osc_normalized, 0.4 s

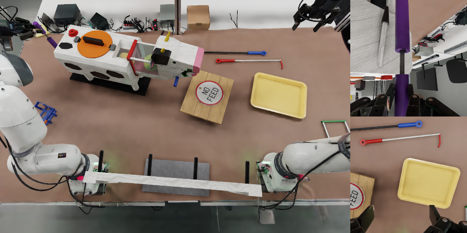R 533 -544 446, -8 5 -100, -7 -100 -4, 84. L 657 720 371, 39 -82 -41, 91 42 2, 22. Camera -85 10 1040, 35 2 -94, 0 -100 -2

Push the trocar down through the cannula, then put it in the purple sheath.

[0.000, 0.000, 0.000, 0.000, 0.000, 0.000, -1.00, -0.003, 0.003, -0.072, 0.000, 0.000, 0.000, 1.00]
